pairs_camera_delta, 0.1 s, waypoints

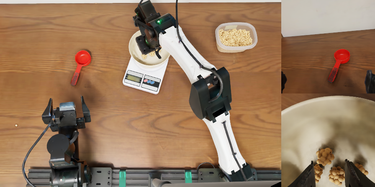R 27 -188 922, -13 3 99, 90 -43 13, 31. L -239 25 761, -17 -88 44, 98 -9 20, 90. Camera 905, -1 -32 -95

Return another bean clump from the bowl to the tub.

R: position x=+2 y=+1 z=+1 rotation rx=-0.4 ry=+0.6 rz=+0.2 grip=+1 | L: position x=+0 y=+0 z=+0 rotation rx=+0.1 ry=+0.0 rz=+0.0
